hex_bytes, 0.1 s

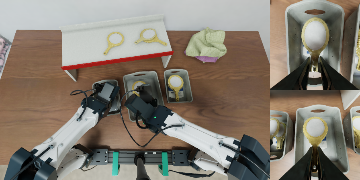R 45 683 190, -8 81 58, 99 2 11, 15. L -128 721 186, -6 94 34, 98 0 19, 27. Camera 792, 1 94 34, 100 -1 0

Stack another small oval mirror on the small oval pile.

7CE7F98417F77FB805DD87EB7FF82B8067FA7FEBE6
